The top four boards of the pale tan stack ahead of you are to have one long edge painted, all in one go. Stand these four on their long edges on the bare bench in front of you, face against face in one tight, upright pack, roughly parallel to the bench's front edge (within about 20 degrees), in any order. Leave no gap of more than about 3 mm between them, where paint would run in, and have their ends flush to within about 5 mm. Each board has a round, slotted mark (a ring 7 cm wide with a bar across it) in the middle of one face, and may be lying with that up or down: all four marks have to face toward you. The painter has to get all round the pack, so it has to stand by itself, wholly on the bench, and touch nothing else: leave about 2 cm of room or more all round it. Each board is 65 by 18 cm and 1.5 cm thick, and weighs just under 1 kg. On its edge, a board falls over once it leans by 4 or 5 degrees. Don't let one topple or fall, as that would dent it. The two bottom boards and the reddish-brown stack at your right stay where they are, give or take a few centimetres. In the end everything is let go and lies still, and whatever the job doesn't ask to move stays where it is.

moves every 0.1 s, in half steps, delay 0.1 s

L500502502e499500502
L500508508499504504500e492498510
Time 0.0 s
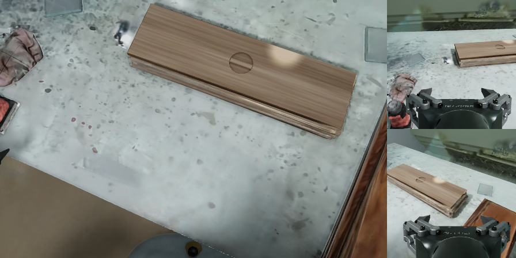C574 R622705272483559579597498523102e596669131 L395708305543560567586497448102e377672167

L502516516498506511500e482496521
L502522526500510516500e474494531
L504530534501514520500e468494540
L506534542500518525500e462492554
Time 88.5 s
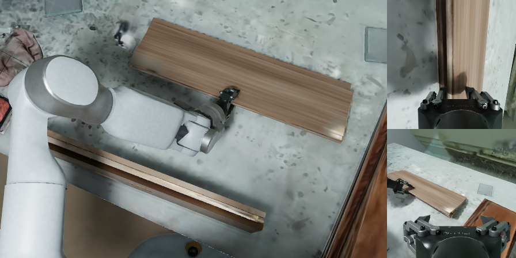C574 R622705272483559579597498523102e596669131 L535771352544570557526430566035e441650309

L512434524502500500477e499450496
L514436532502502500478
L517440535502500500481
L517446539496500501478
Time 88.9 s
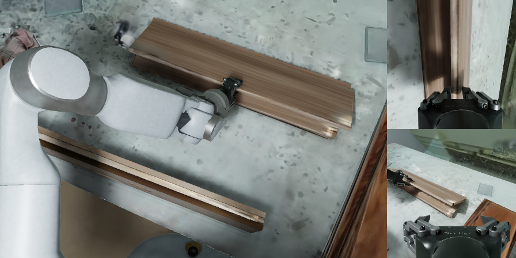C574 R622705272483559579597498523102e596669131 L537759357544570557526430566022e440640308

L518448541492500502480
L519450545483500506481
L516456541474500510483e513472493
L515454538472500513484e515480494
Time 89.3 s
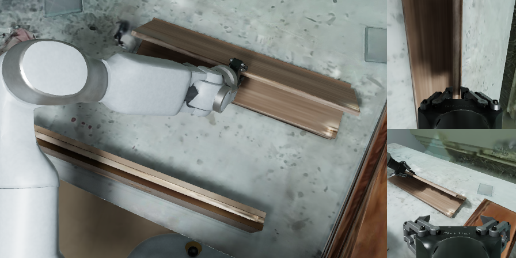C574 R622705272483559579597498523102e596669131 L540751363541578548529439574017e442632306

L512450532472498511484
L502440524472498511490
L492432520472498511486
L479418517472498511487e511480493
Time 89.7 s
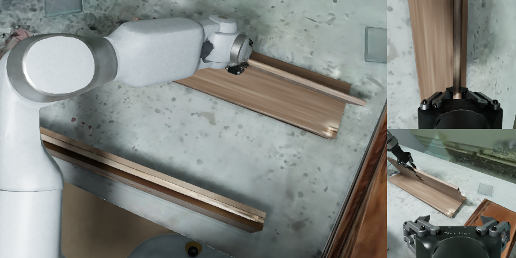C574 R622705272483559579597498523102e596669131 L540744365532591527535462586015e447628305

L473402525476498510487e503482495
L471396523475496508490
L472400519475496508490
L479420517481498507490
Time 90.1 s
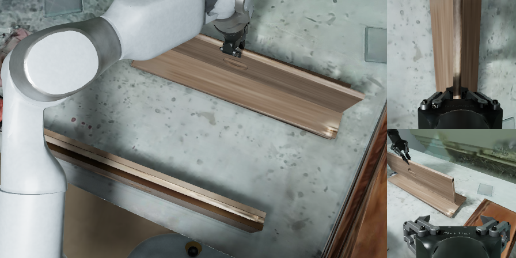C574 R622705272483559579597498523102e596669131 L533729364522597504538488592015e450625304

L482438521489496505490
L492462518e504508501
L501480514e497508503
L508488506
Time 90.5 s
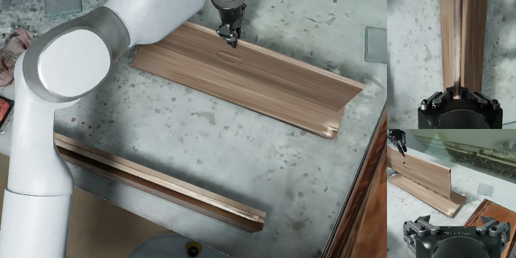C574 R622705272483559579597498523102e596669131 L529721365518598496537497593015e454625304

L505488503
L505488505
L505488505
L503488505
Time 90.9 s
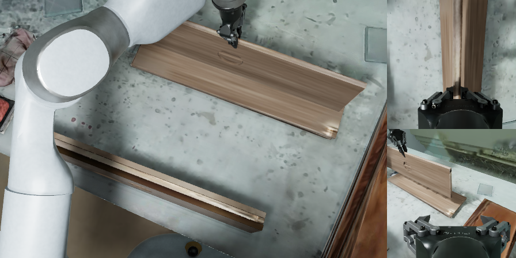C574 R622705272483559579597498523102e596669131 L530720365519598496537497593015e454625304

L501492506
L501496504
hold
hold
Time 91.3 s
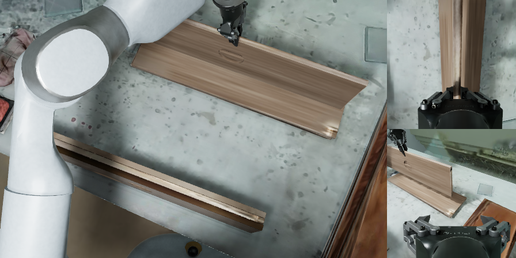C574 R622705272483559579597498523102e596669131 L530719366519598497537496593015e453624304

hold
L498500499e498498500
L486506495500502502490e489492498
L470514487503504503490e481482496
L453526476504506507490e470472493
L440534463500508510490e465466490
L428542449498508509490e457462485
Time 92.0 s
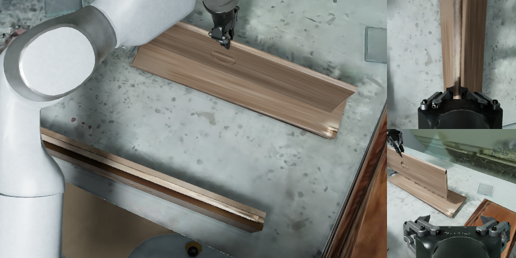C574 R622705272483559579597498523102e596669131 L523722364517599499539495592015e448620302

L415546438498506509490e448456481
L402550425496504509490e443452477
L399554405494504508490e442454473
L399556388491502506490e440456471
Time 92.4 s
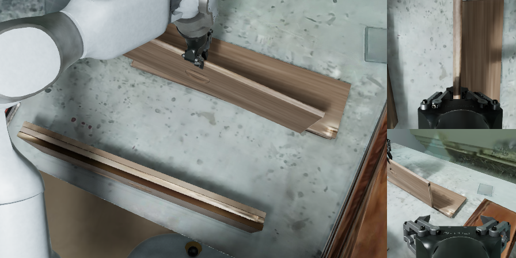C574 R622705272483559579597498523102e596669131 L507730353513599498541497591015e438611298

L401552378489500505490e441460469
L409548367486498501490e445464466
L419542365485498499490e447468467
L431536366485496499490e453474468
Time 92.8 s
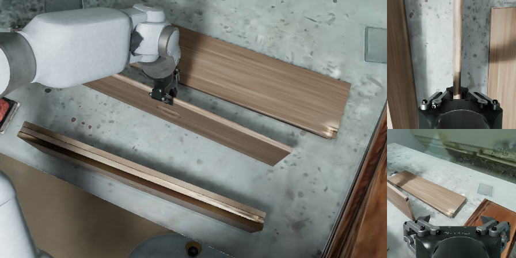C574 R622705272483559579597498523102e596669131 L488739331512599493539502592015e426603292

L446528375485496497490e459480473
L460522390487496497490e466484477
L469516415491498498490e475490483
L482510443494500499490e485494489
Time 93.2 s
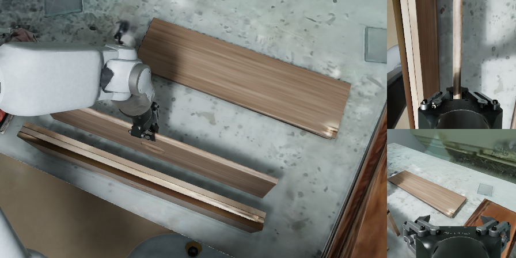C574 R622705272483559579597498523102e596669131 L478743310515598486536508593015e418599286

L491506471e495498497
L497504488
L496502493
L498504490
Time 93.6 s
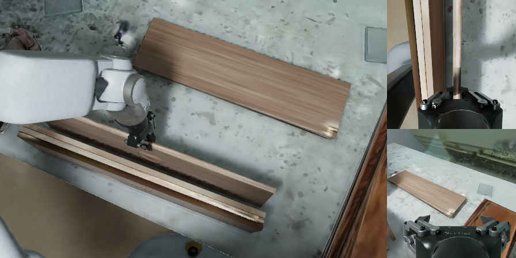C574 R622705272483559579597498523102e596669131 L477743306515598485536509593015e417598285

L498504490
L498504490
L496504491
L499504494
L499502496
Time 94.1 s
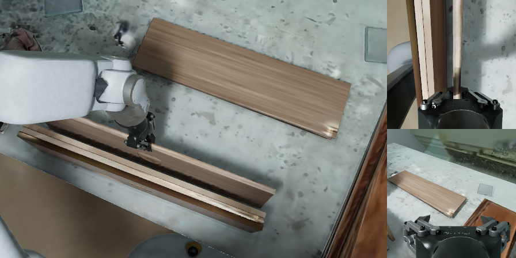C574 R622705272483559579597498523102e596669131 L477744305515598484536510593015e417598285

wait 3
L499502496
L496504493
L493506487
L490508482
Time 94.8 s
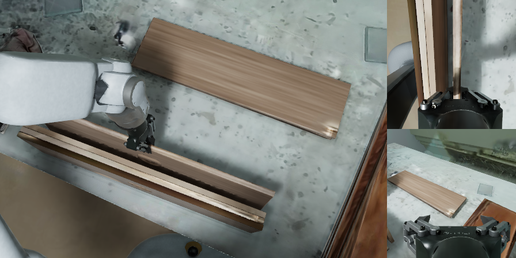C574 R622705272483559579597498523102e596669131 L476744304515598484536510593015e416599285

L490508482
L491510481
L493510489498498500490
L496512493497500503490
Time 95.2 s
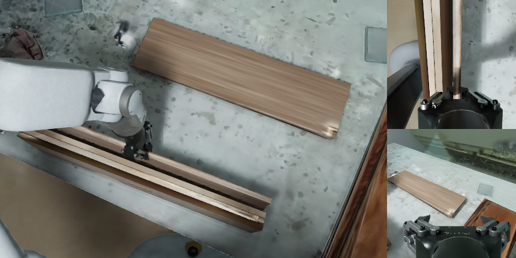C574 R622705272483559579597498523102e596669131 L475746300515597483536510593015e415599285

L497514497
L497514497
L497512497
L499508496
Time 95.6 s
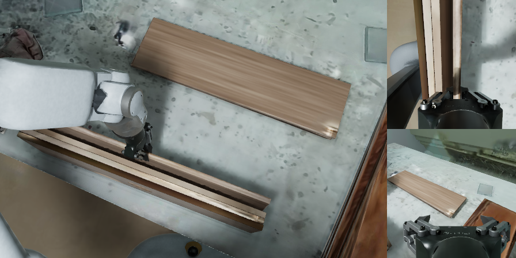C574 R622705272483559579597498523102e596669131 L475748300514597483536511593015e416600286

L499506496498500500514
L499504496500500500511
L499502496500500500508
L495502497
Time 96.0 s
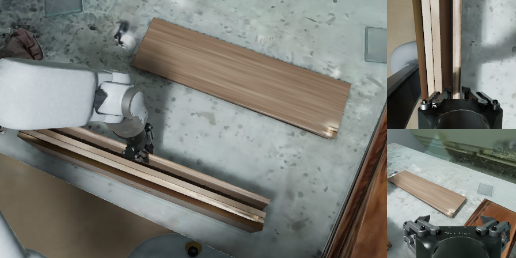C574 R622705272483559579597498523102e596669131 L475749300514597483536511593023e416601287

L496504499
L498502499
L498502499
L498496499500498500493
L497488497500498500493
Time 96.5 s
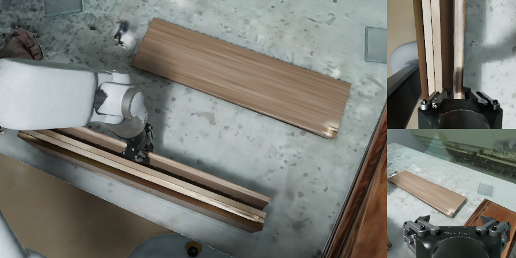C574 R622705272483559579597498523102e596669131 L475749300514597482536511593023e416600287

L496480493500500500495
L496478491
L495476489
L497474488
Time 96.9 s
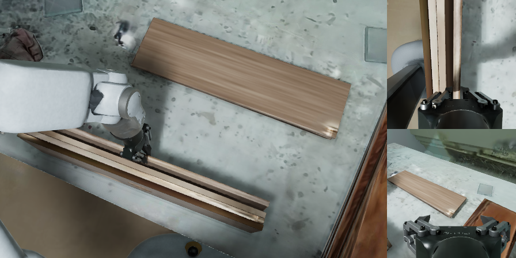C574 R622705272483559579597498523102e596669131 L474745299514597483536511593018e414598284

L498466492
L499460496
L504444507500500500526
L506432515500500500526
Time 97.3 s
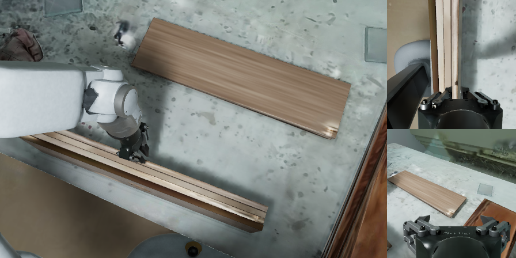C574 R622705272483559579597498523102e596669131 L473738297514597482536512593021e413594279

L512428532502500500532
L516430541502500500518
L519440547502500500524
L519450547502500500516
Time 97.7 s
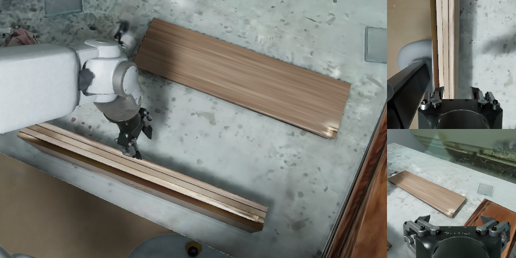C574 R622705272483559579597498523102e596669131 L475724302514597481536513593057e412589273

L511472530502500500510
L506490515
hold
hold
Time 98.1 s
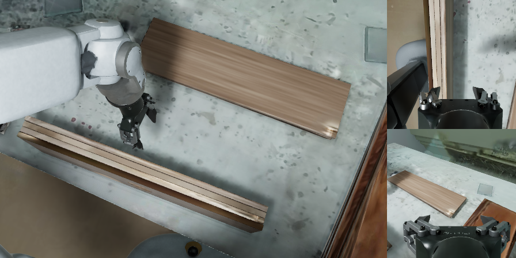C574 R622705272483559579597498523102e596669131 L477719307514597482535512593069e414587272

hold
hold
hold
hold
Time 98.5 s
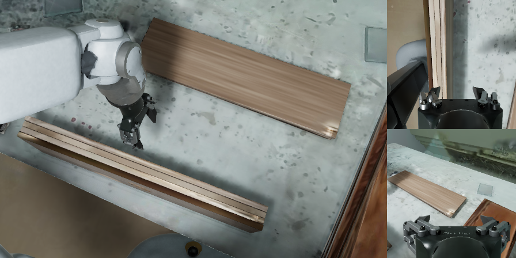C574 R622705272483559579597498523102e596669131 L477719307514597482536512593070e414587272

hold
hold
hold
hold
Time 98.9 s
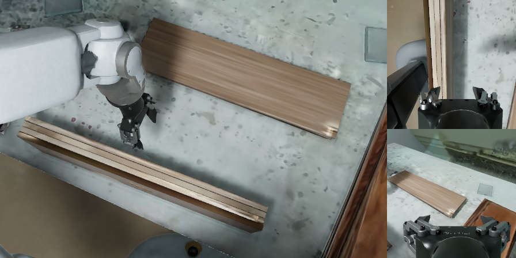C574 R622705272483559579597498523102e596669131 L477719307514597482536512593070e414587272

hold
hold
hold
hold
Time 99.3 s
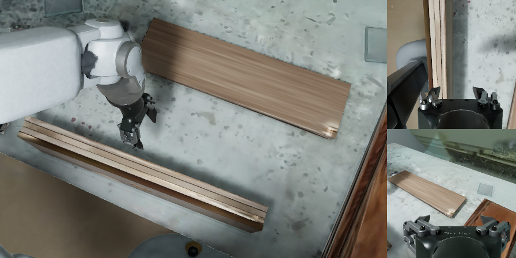C574 R622705272483559579597498523102e596669131 L477719307514597482536512593070e414587272

done
